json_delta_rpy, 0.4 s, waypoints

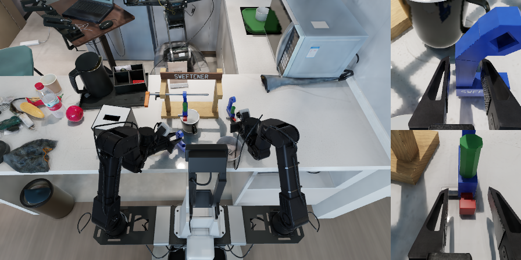R 464 -178 40, 91 24 -34, 26 -97 0, 37. L 342 98 70, 61 -70 -37, -76 -65 0, 28. Camera -172 32 904, 55 -2 -84, -1 -100 1

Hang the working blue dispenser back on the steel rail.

{"right": {"position": {"x": -0.1, "y": 0.2, "z": -0.1}, "rotation": {"roll": -0.1, "pitch": 0.0, "yaw": 0.0}}, "left": {"position": {"x": 1.3, "y": -1.9, "z": 2.2}, "rotation": {"roll": 0.1, "pitch": 0.3, "yaw": -0.1}, "grip": 0.00}}
